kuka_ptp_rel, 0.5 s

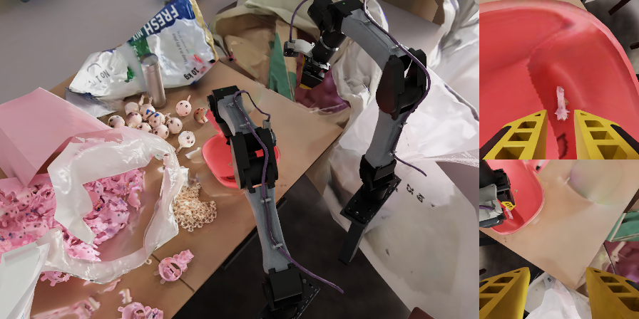R joints -23 93 94 -81 -22 -51, 316 -286 234, 30 28 -91, 51 -85 -9, 54. L joints -33 147 132 -92 20 98, 325 -67 48, -42 -14 -90, -73 64 24, 22. Camera -165 580 1137, 39 -46 -80, -77 -64 0

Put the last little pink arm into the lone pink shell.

L: PTP_REL {A1 -0.05, A2 0.84, A3 0.08, A4 0.07, A5 -0.19, A6 -0.17}
L: GRIP(22.6)
